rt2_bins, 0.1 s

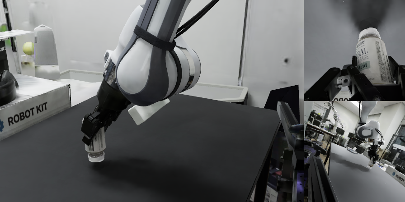R 621 -37 81, 47 -2 -88, 6 100 1, 49. Camera 226 554 435, 36 -86 -35, -92 -38 0

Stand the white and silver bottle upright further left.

0 128 129 125 128 128 129 229
